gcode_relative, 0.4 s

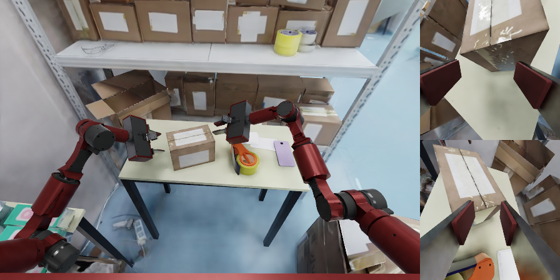R 717 -28 165, 32 76 -57, 93 -16 32, 34. L 665 211 132, 51 -48 -71, -86 -26 -43, 69. Base. Head 0 45. Camera 93 -1 717, 71 0 -70, 0 -100 0

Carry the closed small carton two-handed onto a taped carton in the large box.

T1 G91 G1 X15.4 Y-10.7 Z-35.4 A-10.0 B-11.5 C15.1 S60.6
T2 G91 G1 X2.2 Y-5.4 Z-21.7 A0.0 B0.0 C0.0 S69.2
